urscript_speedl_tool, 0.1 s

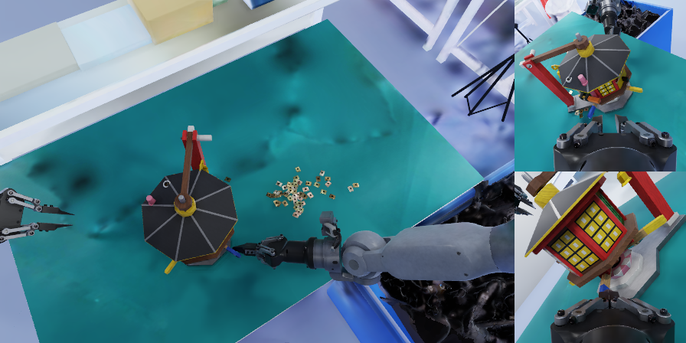R -50 841 220, -94 31 13, 32 66 68, 0. L -363 660 229, 70 70 16, -10 32 -94, 19. Camera 906, 0 89 45, 100 0 0

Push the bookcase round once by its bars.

speedl(in_tool([-0.058, -0.086, 0.073, -0.22, 0.23, 0.07]), a=5) # right
rq_move(255) # right
speedl(in_tool([0.000, 0.000, 0.000, 0.00, 0.00, 0.00]), a=5) # left
rq_move(205) # left
